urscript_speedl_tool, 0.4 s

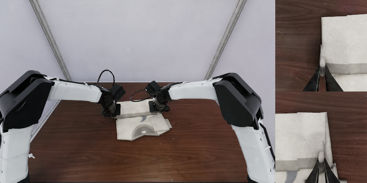R 112 552 486, -4 91 41, 99 0 10, 11. L -146 553 453, -3 93 36, 100 1 4, 11. Camera 575, 0 63 77, 100 0 0

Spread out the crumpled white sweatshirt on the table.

speedl(in_tool([0.000, -0.001, -0.001, 0.00, 0.00, 0.00]), a=5) # right
rq_move(255) # right
speedl(in_tool([0.004, -0.003, 0.000, 0.00, 0.01, -0.01]), a=5) # left
rq_move(255) # left
